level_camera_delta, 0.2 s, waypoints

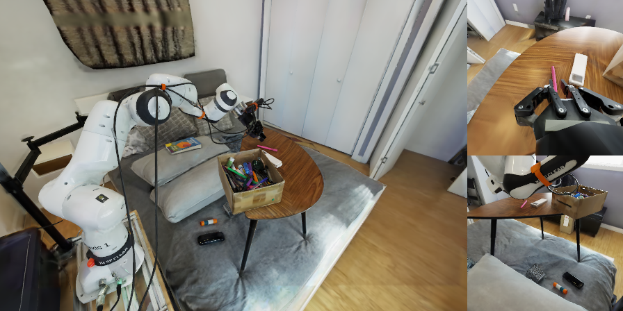R 157 516 889, 64 69 -34, -50 4 -87, 22. Camera 575, 0 58 82, 100 0 0

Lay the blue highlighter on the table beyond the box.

R468446443511521514501
